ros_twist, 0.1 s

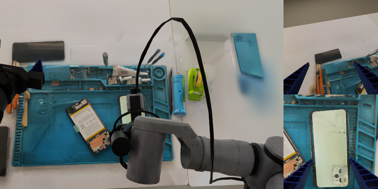R 298 -65 36, 34 3 -94, 8 -100 0, 83. L 442 223 220, 81 -12 -57, -16 -99 -3, 103. Camera 166 -2 861, 28 -10 -96, -2 -100 10

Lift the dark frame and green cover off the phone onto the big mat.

right_twist: {linear: {x: 0.002, y: -0.001, z: -0.021}, angular: {x: 0.00, y: 0.00, z: 0.00}}
right_gripper: {position: 0.072}
left_twist: {linear: {x: 0.000, y: 0.000, z: 0.000}, angular: {x: 0.00, y: 0.00, z: 0.00}}
left_gripper: {position: 0.103}
